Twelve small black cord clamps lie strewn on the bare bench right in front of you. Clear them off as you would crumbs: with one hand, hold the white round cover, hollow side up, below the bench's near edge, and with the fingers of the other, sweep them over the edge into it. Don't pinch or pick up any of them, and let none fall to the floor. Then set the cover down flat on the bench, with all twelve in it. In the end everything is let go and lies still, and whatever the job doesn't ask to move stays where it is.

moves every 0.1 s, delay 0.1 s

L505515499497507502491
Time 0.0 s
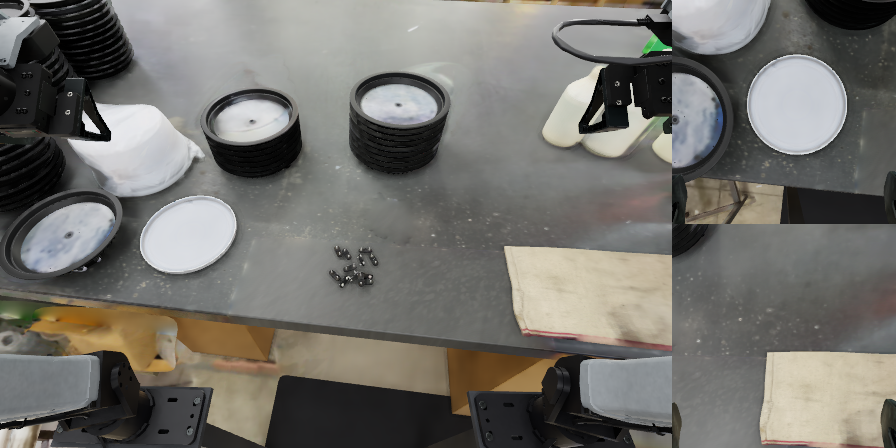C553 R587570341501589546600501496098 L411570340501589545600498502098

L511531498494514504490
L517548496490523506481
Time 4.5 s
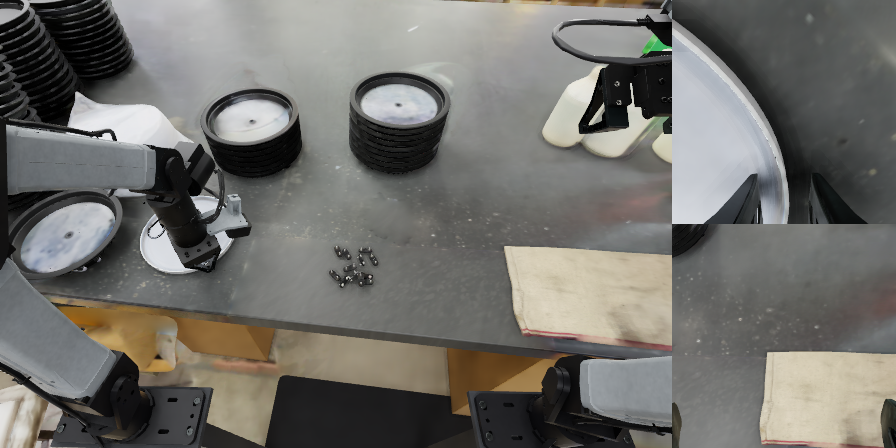C553 R587570341501589546600501496098 L434645339499600497558499419017

L500500500500501500492
hold
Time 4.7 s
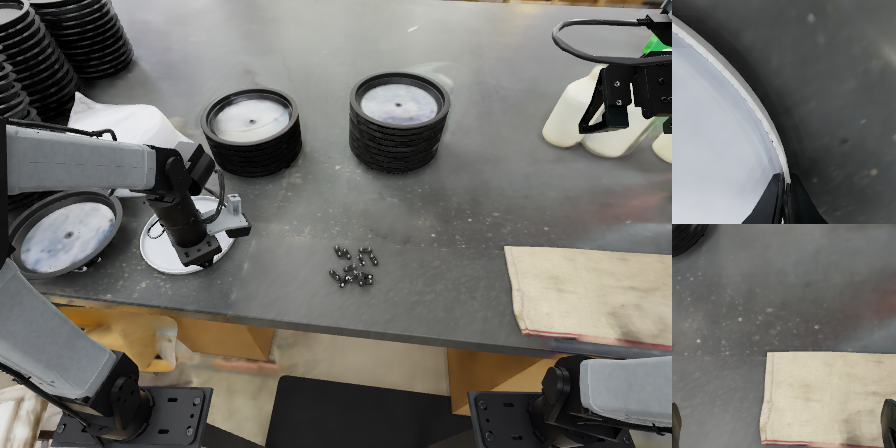C553 R587570341501589546600501496098 L434645339498600498558499419004

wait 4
L501496500
L501491499
L501481501
L501471502
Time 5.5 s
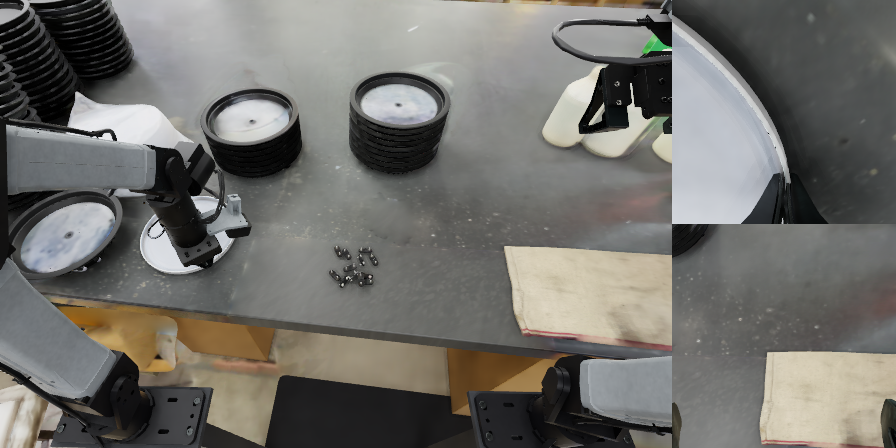C553 R587570341501589546600501496098 L434645338498600496558498419004

L502473507503500499496
L503478514507500499496
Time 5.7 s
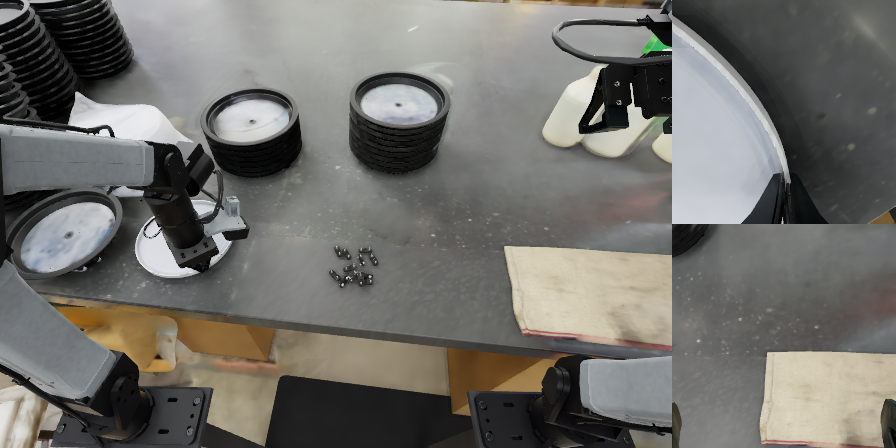C553 R587570341501589546600501496098 L433643336497600492558495419004

L503483514507500499496
L503485512506500499496
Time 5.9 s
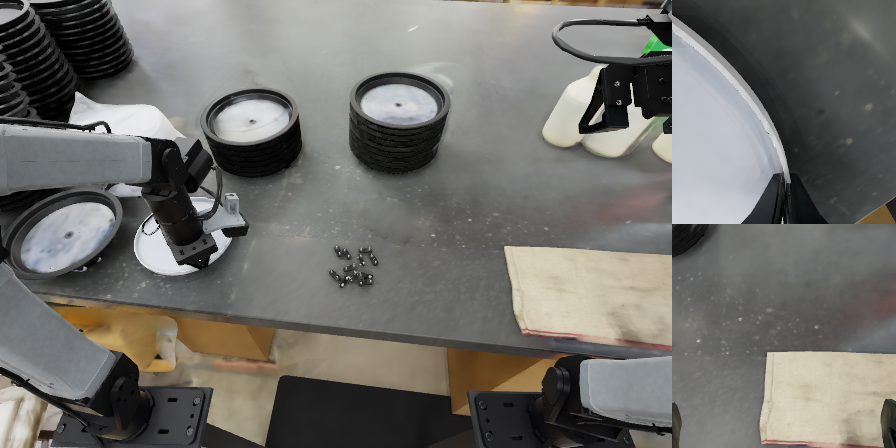C553 R587570341501589546600501496098 L433641336498600493558495419004

L502485512506500499496
L502485512506500499496
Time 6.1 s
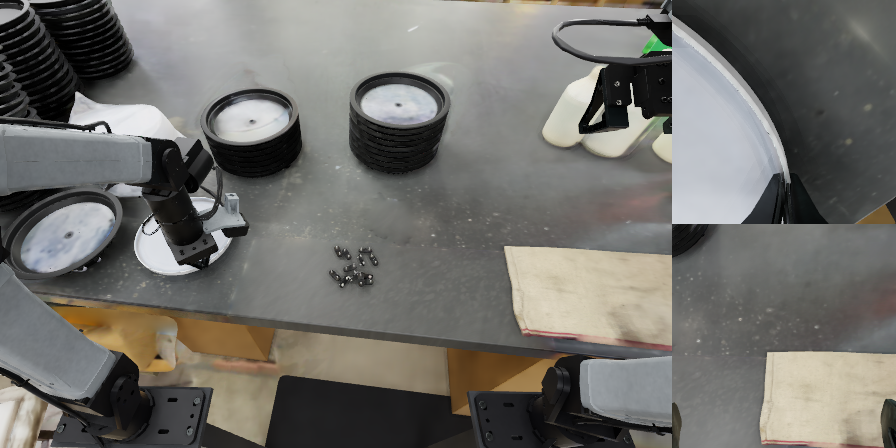C553 R587570341501589546600501496098 L433641337498600493558496419004

L502487511505500499496
L501493506503500499496
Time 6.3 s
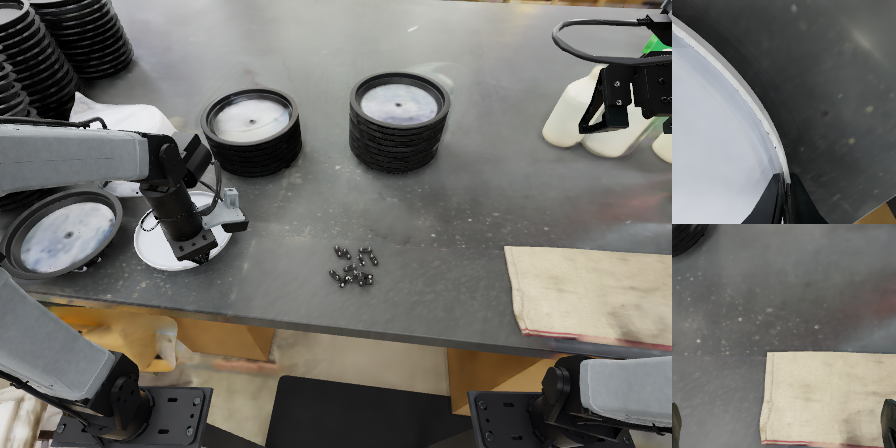C553 R587570341501589546600501496098 L434639338498600496558498419004

L500498502
hold
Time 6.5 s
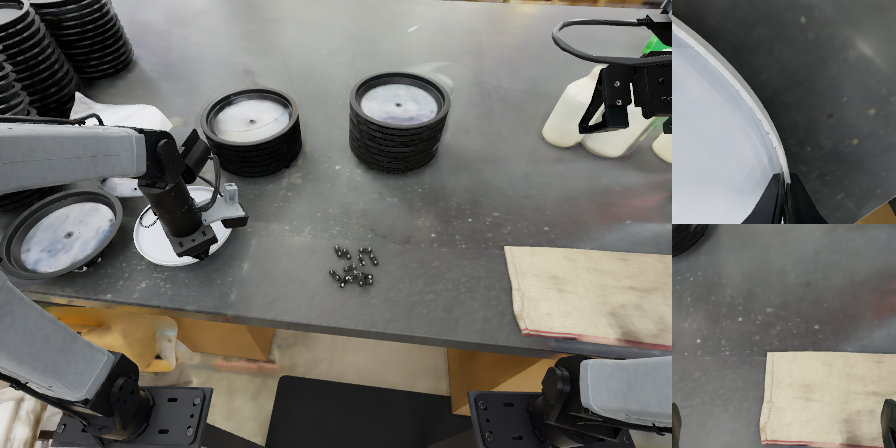C553 R587570341501589546600501496098 L434638339498600498558499419004

hold
R485511503503491503491 L509499485500504500496
R469523505505482506491 L518499470500508500496
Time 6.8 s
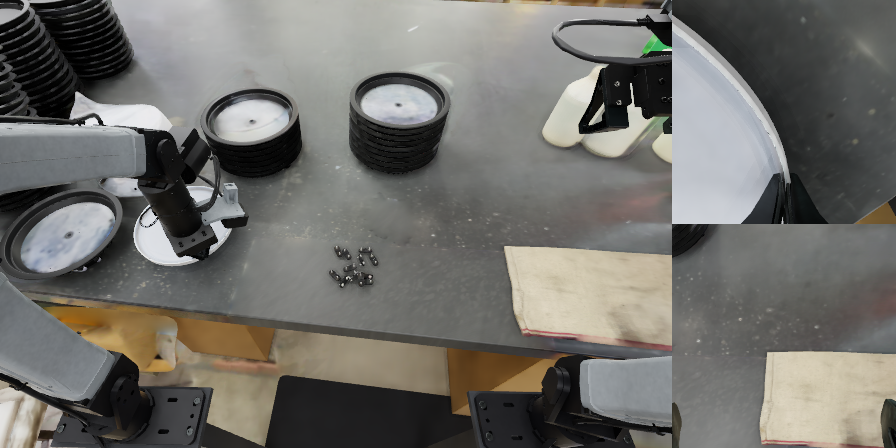C553 R587571342501589546600501496096 L434637339499600498558499418004

R451533506507472510484 L528501448499512500496
R440535505509465512488 L531506433497513501496
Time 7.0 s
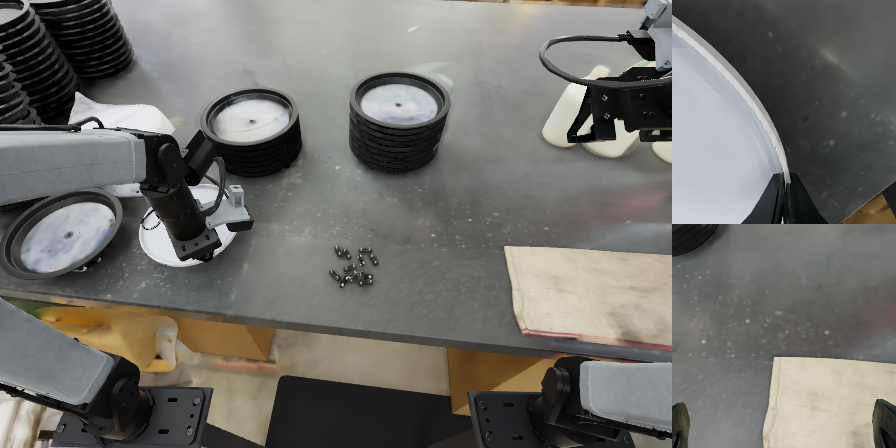C553 R584576343495588548600504504087 L439636335499600501552501414004

R434536505511462514483 L532507427496513501496
R432536504511460514488 L532507428497512501496
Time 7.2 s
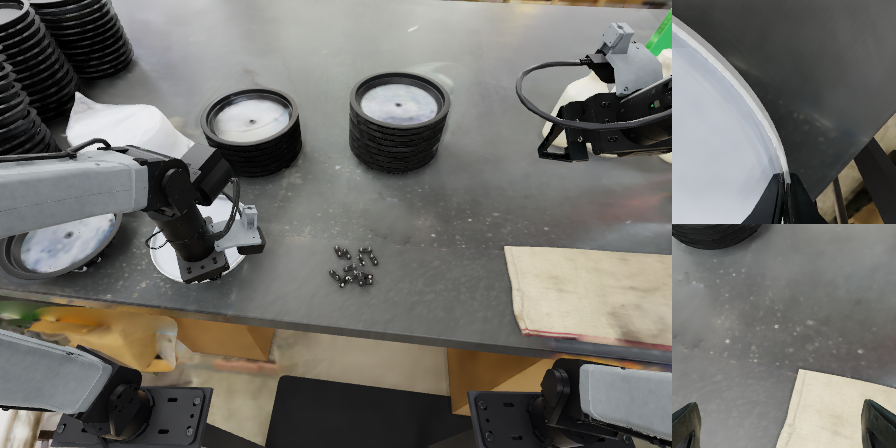C553 R575583345482585550598508521076 L445635325499600501542501409004

R431536503511459515483 L531507430497511502496
R432535502511459515488 L530507430497509502496
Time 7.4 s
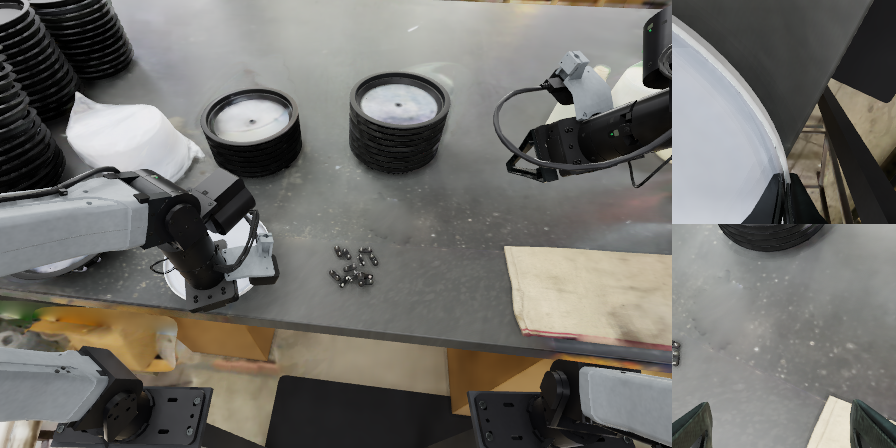C553 R566591347467580550591513539065 L453635313500600502530501405004

R432535501511459515483 L529508430497508503496
R432537500509459515488 L528508430497507503496
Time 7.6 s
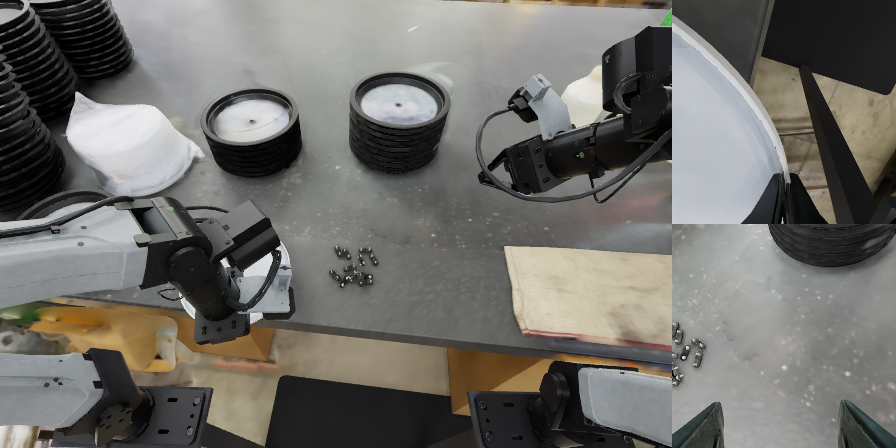C553 R556597348453574547581515557054 L460634302501600502518501402004

R433539498509459515483 L526508432498506504496
R434538498509460516488 L526508434498505505496
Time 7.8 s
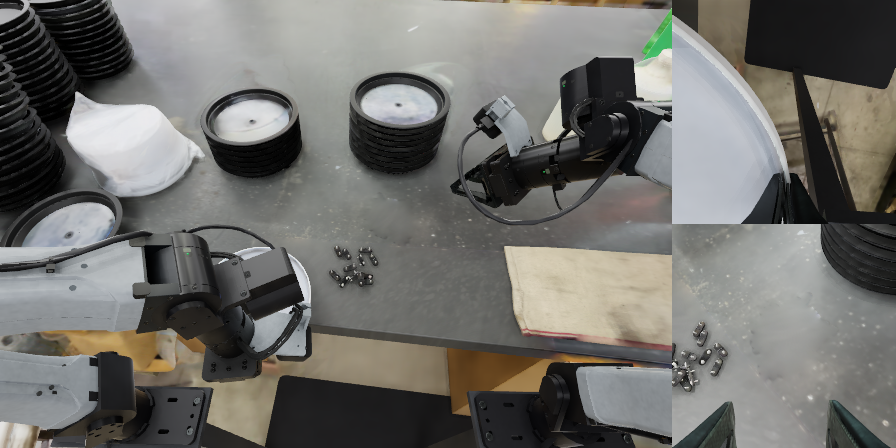C553 R546604350439569540566516573043 L467634290502600501507501400004

R434537497509460516483 L529507436499505504496
R435537495509460516488 L536503438500505502496
